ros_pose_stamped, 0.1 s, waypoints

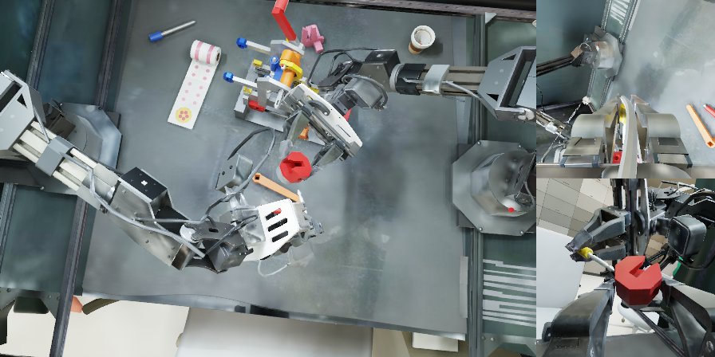R -50 -11 278, -85 39 34, 50 78 37, 42. L -149 -46 284, 23 -74 -64, -32 56 -76, 7. Camera -196 22 919, 19 1 -98, 9 -100 1
right_pose: {position: {x: -0.0502, y: -0.0111, z: 0.2775}, orientation: {x: -0.008, y: -0.573, z: -0.330, w: 0.750}}
right_gripper: {position: 0.0420}
left_pose: {position: {x: -0.1491, y: -0.0463, z: 0.2839}, orientation: {x: -0.199, y: 0.883, z: -0.424, w: 0.034}}
left_gripper: {position: 0.0067}

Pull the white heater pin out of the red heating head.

right_pose: {position: {x: -0.0495, y: -0.0111, z: 0.2772}, orientation: {x: -0.011, y: -0.571, z: -0.333, w: 0.750}}
right_gripper: {position: 0.0000}
left_pose: {position: {x: -0.1494, y: -0.0477, z: 0.2882}, orientation: {x: -0.203, y: 0.879, z: -0.430, w: 0.030}}
left_gripper: {position: 0.0018}
